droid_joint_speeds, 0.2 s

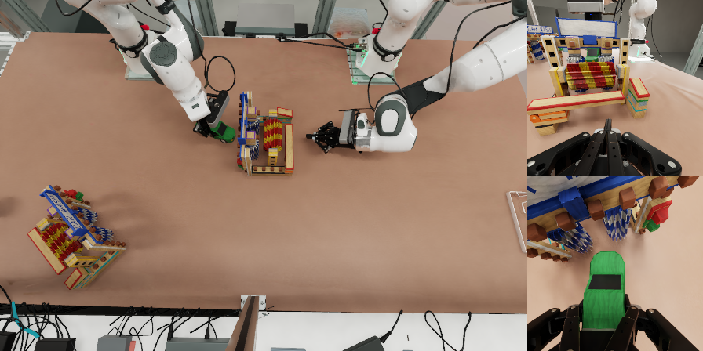R joints 6 11 35 -141 -1 159 -29, 377 -164 114, 4 19 -98, 94 -35 -3, 57. L joints 48 57 -59 -137 -38 151 136, 383 199 71, -24 -89 -39, -97 25 3, 0. Camera 839 24 935, -32 0 -95, -1 100 0

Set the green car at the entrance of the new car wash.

[-0.13, 0.36, 0.04, 0.09, -0.24, 0.23, -0.62, 0.81, 0.01, 0.02, -0.01, 0.01, 0.06, 0.02, -0.05, 1.00]
